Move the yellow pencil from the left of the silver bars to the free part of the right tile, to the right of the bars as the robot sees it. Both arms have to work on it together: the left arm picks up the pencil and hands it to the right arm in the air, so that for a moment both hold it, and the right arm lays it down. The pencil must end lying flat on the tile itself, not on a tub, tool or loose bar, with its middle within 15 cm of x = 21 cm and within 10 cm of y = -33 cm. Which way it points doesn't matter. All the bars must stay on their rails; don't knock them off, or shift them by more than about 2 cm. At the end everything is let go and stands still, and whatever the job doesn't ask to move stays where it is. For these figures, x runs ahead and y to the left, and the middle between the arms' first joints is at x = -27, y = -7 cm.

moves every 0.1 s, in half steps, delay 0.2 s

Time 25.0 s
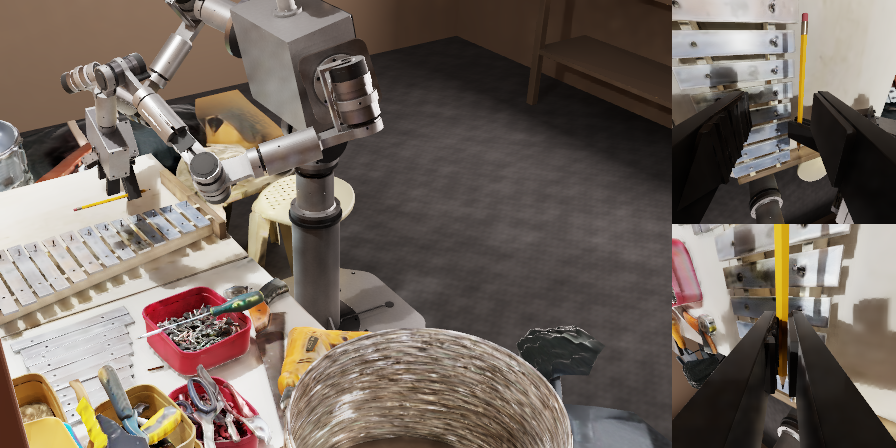C532 R375753688520592467449538577006e373726767 L377725660483594529451466580043e443686604

R373540633543506522500e443478547
R447512554516504508500e476490520
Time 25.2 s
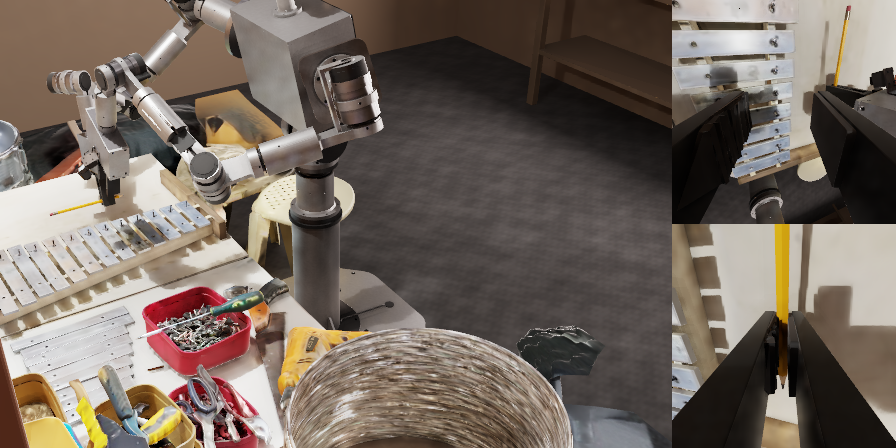C532 R352763709504600493446508584006e364723773 L377725660483594529451466580043e443686604

R491502511
hold
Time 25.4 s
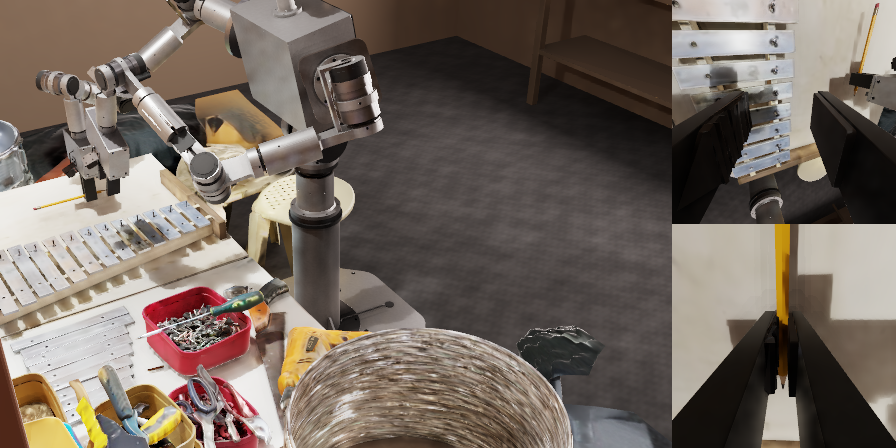C532 R346765716501600500447500585006e360722776 L377725660483594529451466580043e443686604

hold
hold
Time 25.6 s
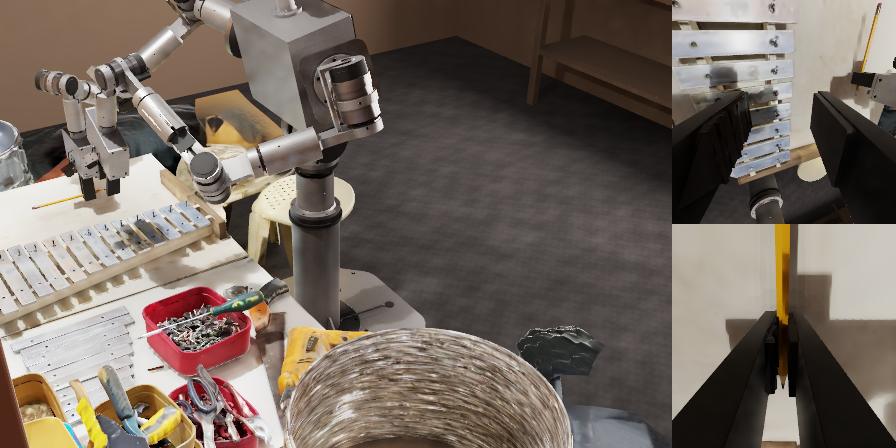C532 R346765716501600500447500585006e360722777 L377725660483594529451466580043e443686604

R500506500
R500514500
R500518500
R500518500
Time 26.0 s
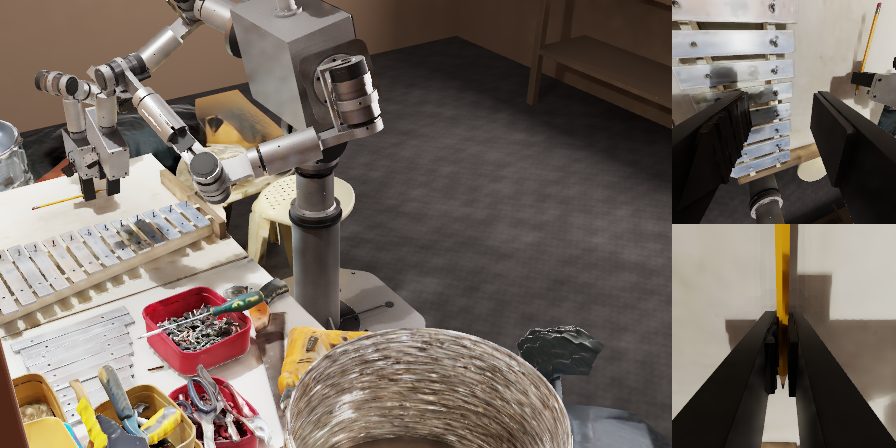C532 R346765716500600500447500585006e360722777 L377725660483594529451466580043e443686604

R500516500
R502516501
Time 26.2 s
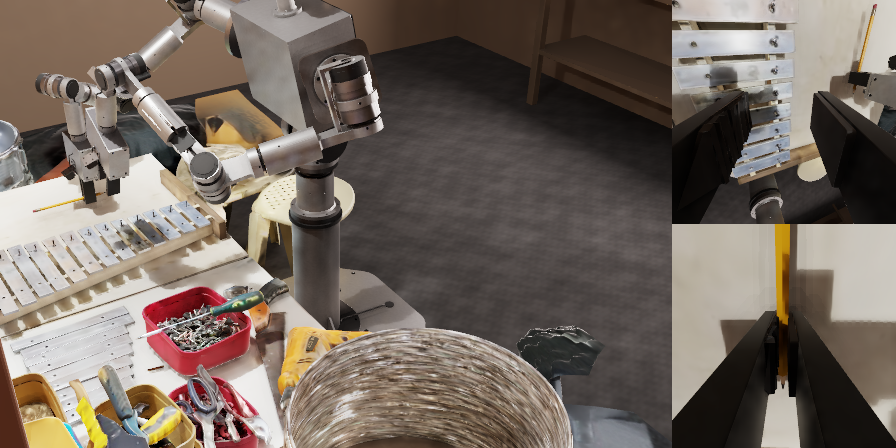C532 R346767716501600500447501585006e360722777 L377725660483594529451466580043e443686604

R502512501e517510496
R501508503e516510493
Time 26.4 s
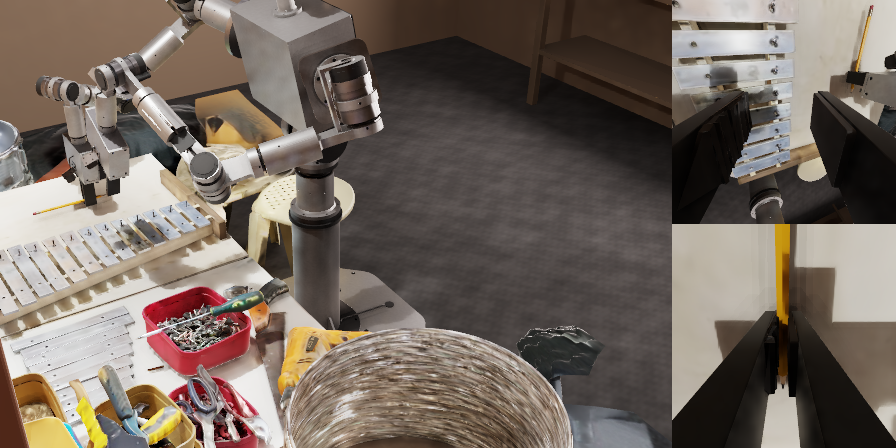C532 R346769716501600500447501585006e361723778 L377725660483594529451466580043e443686604

R500504500500500500514
R500502500500500500513
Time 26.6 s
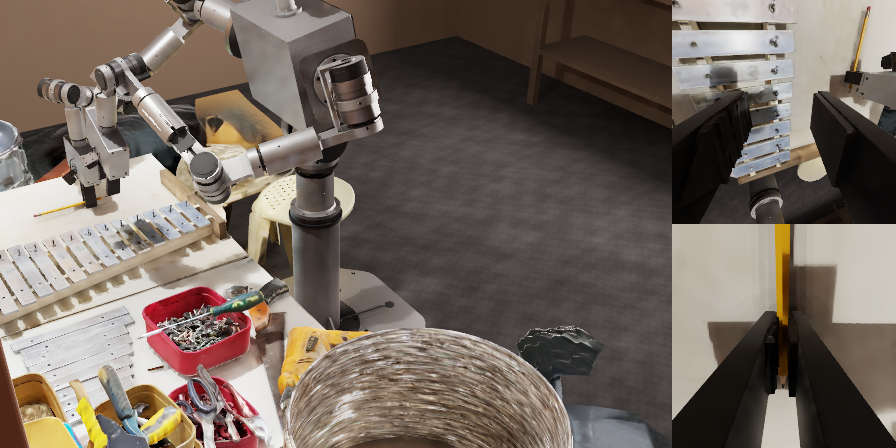C532 R346770716500600500447500585006e362724778 L377725660483594529451466580043e443686604

hold
hold
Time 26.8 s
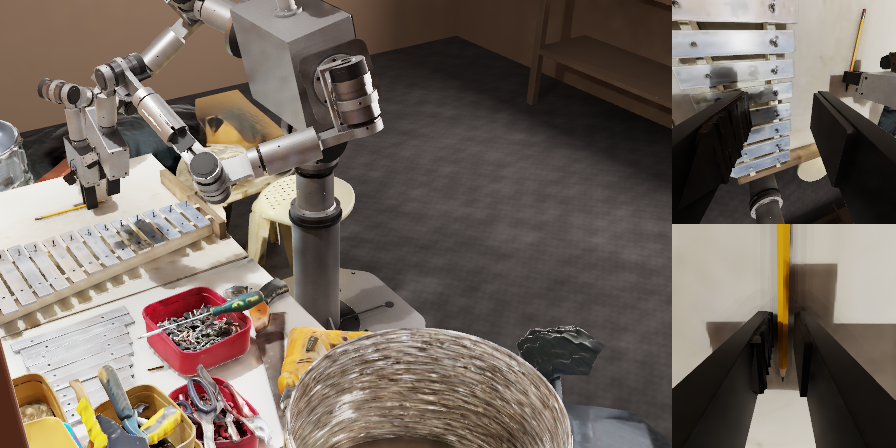C532 R346770716500600500447500585018e363724777 L377725660483594529451466580043e443686604

hold
hold
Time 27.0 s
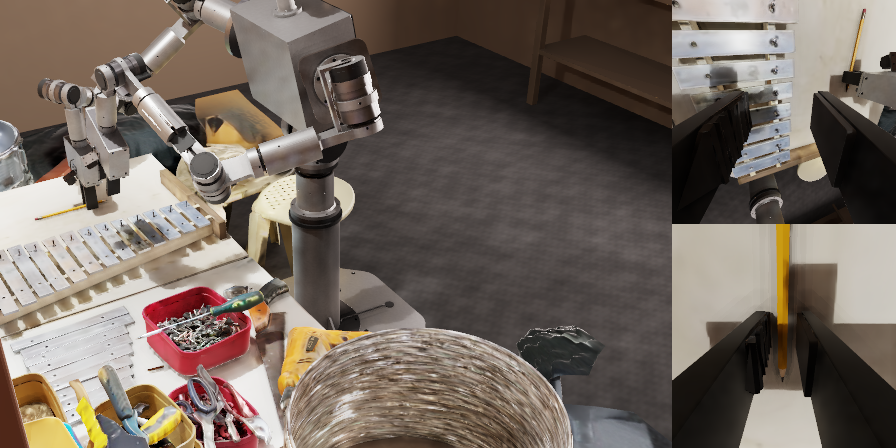C532 R346770716500600500447500585020e363724777 L377725660483594529451466580043e443686604

R500488500500500500508
R500478500500500500508
R501474498500500500511
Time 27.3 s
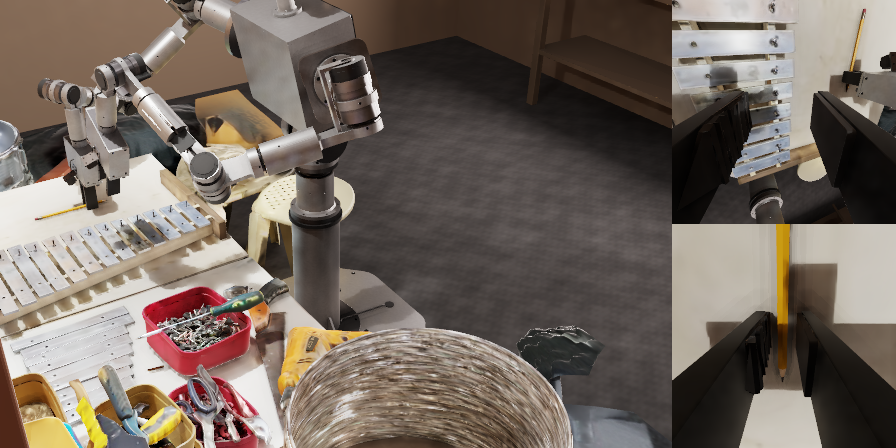C532 R346770716501600500447500585022e363724777 L377725660483594529451466580043e443686604

R501472498500500500509
R499472497500500500506
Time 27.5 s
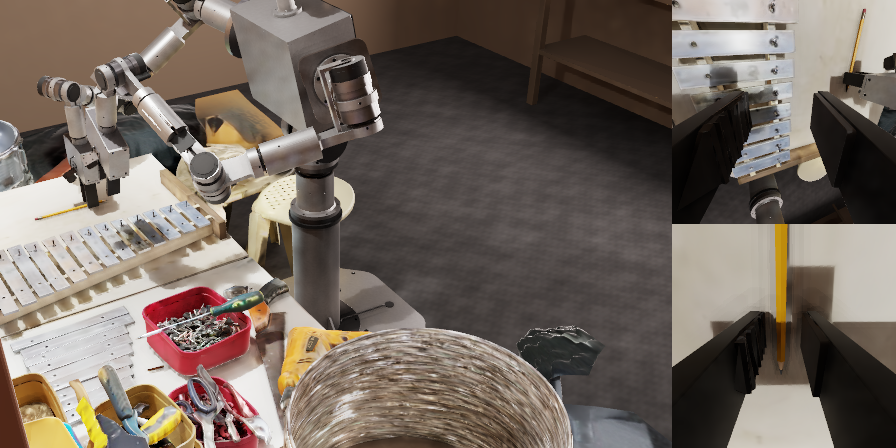C532 R346768717501600501446500584030e362724777 L377725660483594529451466580043e443686604

R498474499
R498474499
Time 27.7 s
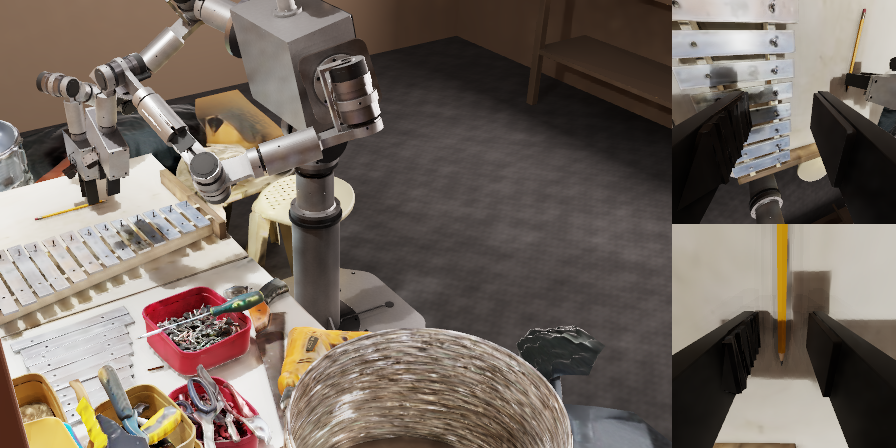C532 R347764717501600501446499584039e361723775 L377725660483594529451466580043e443686604

R498472499e505496484
R499472497e506496483
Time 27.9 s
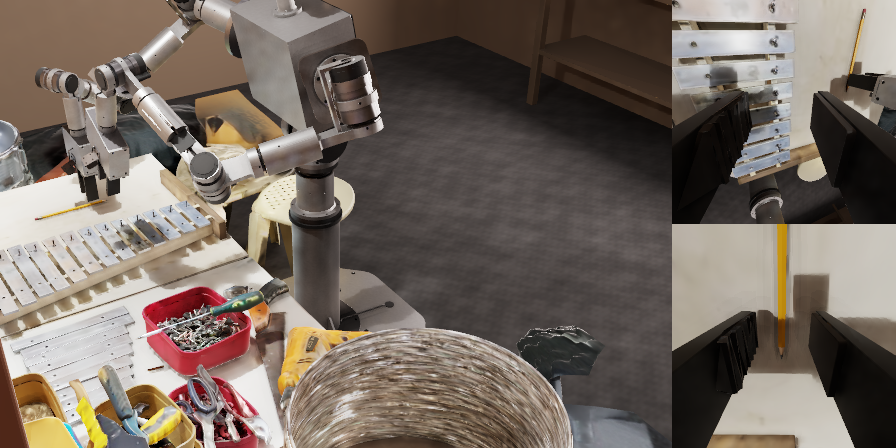C532 R346762717501600501446499584039e361722774 L377725660483594529451466580043e443686604

R502474497
R498484499
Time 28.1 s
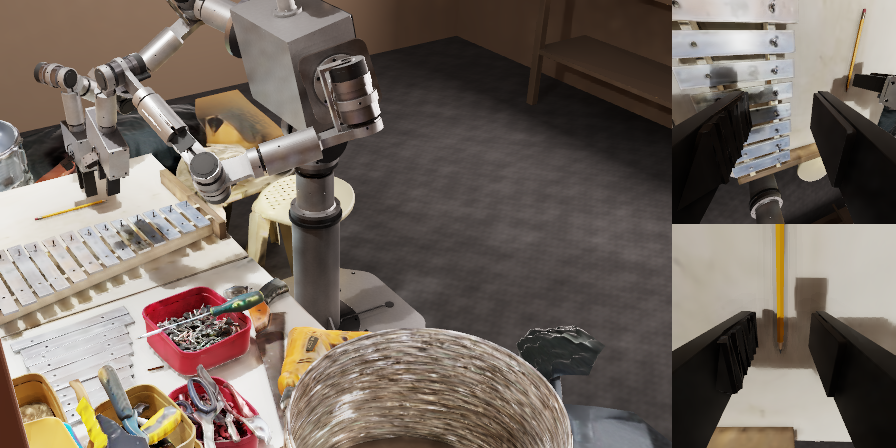C532 R346759717501600501447499585039e361721773 L377725660483594529451466580043e443686604

R498496499
hold
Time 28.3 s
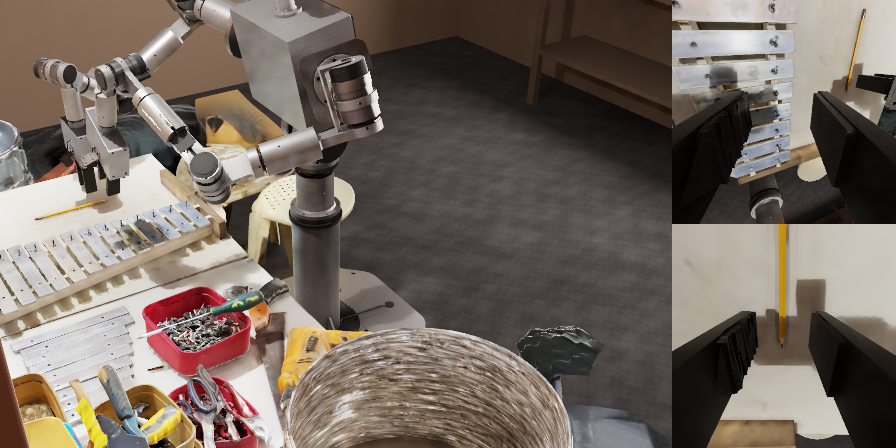C532 R346757717501600501446499584039e361721772 L377725660483594529451466580043e443686604

hold
hold
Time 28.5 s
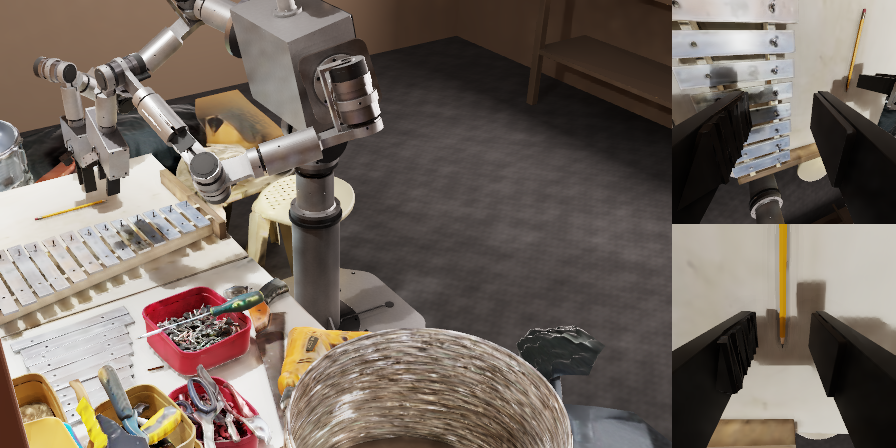C532 R346757716501600501446500584039e361720772 L377725660483594529451466580043e443686604

hold
hold
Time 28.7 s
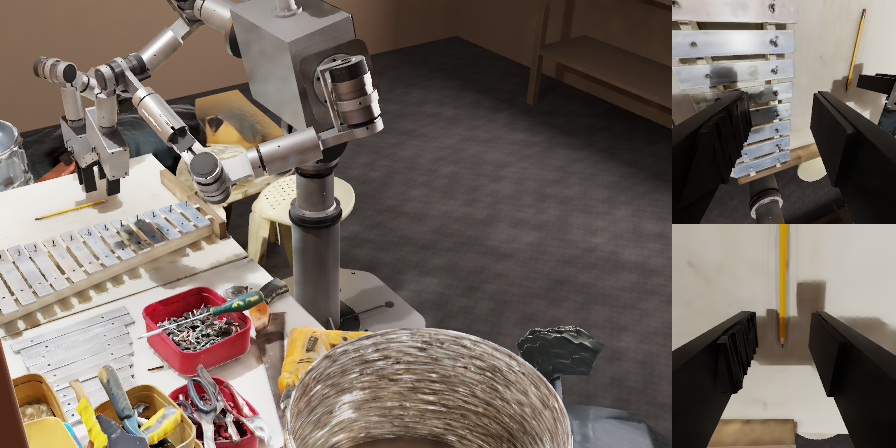C532 R346757716501600501446500584039e361720772 L377725660483594529451466580043e443686604

hold
hold
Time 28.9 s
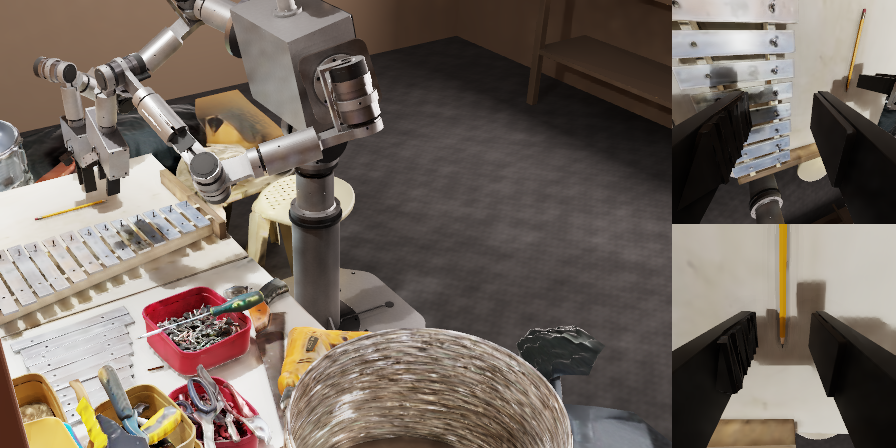C532 R346757716501600501446500584039e361720772 L377725660483594529451466580043e443686604

hold
hold
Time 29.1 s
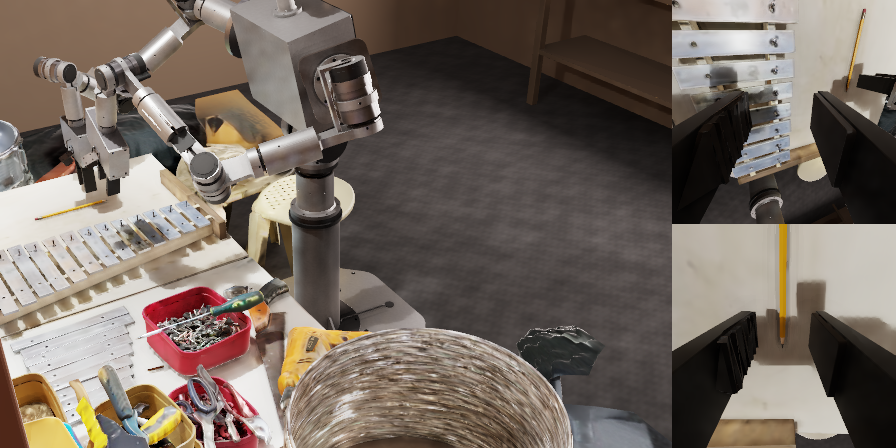C532 R346757716501600501446500584039e361720772 L377725660483594529451466580043e443686604

hold
hold
